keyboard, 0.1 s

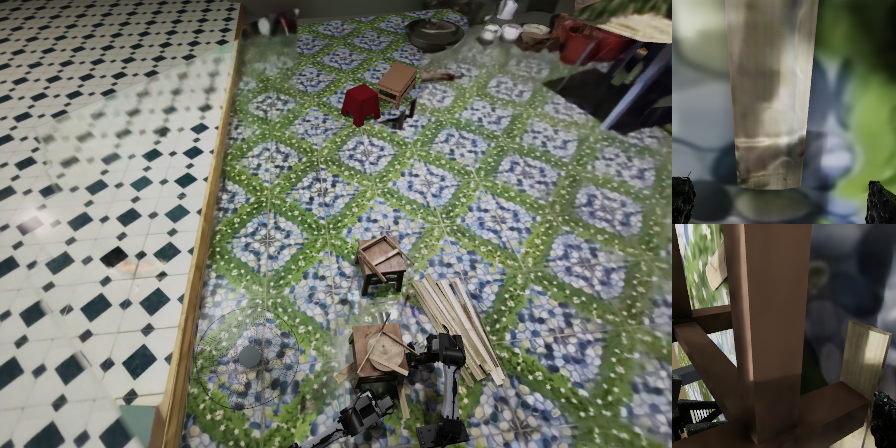R 361 1786 390, -79 61 -10, 61 79 5, 94. L 179 1833 162, 6 100 1, 90 -6 43, 81. Camera 1897, 0 81 59, 100 0 0

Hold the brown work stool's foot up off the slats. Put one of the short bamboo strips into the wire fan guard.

R> a1 L> x1
